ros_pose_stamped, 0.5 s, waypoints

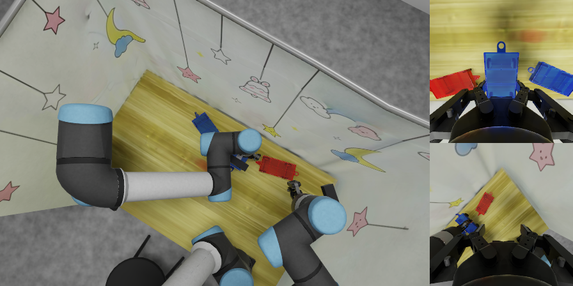R 332 -320 338, 3 -4 -100, -69 -73 0, 85. L 427 -97 98, 0 0 -100, 2 100 0, 68. Camera 263 -78 1202, 12 9 -99, 51 -86 -1
right_pose: {position: {x: 0.3322, y: -0.3199, z: 0.3376}, orientation: {x: 0.929, y: -0.369, z: 0.022, w: 0.011}}
right_gripper: {position: 0.0850}
left_pose: {position: {x: 0.4267, y: -0.0972, z: 0.0978}, orientation: {x: 0.011, y: 1.000, z: -0.001, w: 0.001}}
left_gripper: {position: 0.0684}

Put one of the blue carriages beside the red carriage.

right_pose: {position: {x: 0.3321, y: -0.3198, z: 0.3375}, orientation: {x: 0.929, y: -0.369, z: 0.021, w: 0.011}}
left_pose: {position: {x: 0.4274, y: -0.1002, z: 0.0948}, orientation: {x: 0.020, y: 1.000, z: 0.000, w: -0.003}}
left_gripper: {position: 0.0550}
